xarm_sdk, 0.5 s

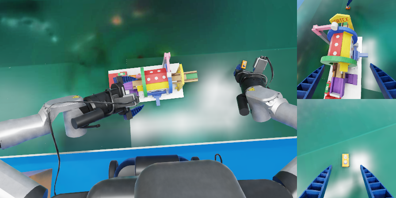R 450 -448 54, 67 -25 -70, -35 -94 0, 65. L 345 55 187, 32 -71 -63, -95 -19 -26, 102. Camera 184 21 1071, 15 -1 -99, -6 -100 0
right.set_servo_cartesian([450.4, -448.4, 54.0, 179.9, -45.4, -20.6])
right.set_gripper_position(542)
left.set_servo_cartesian([345.0, 55.3, 186.8, -157.1, -47.0, -95.9])
left.set_gripper_position(847)

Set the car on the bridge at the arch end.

right.set_servo_cartesian([476.0, -457.1, 26.3, 180.1, -45.3, -19.2])
right.set_gripper_position(386)
left.set_servo_cartesian([344.9, 55.2, 186.7, -157.3, -47.0, -95.7])
left.set_gripper_position(850)
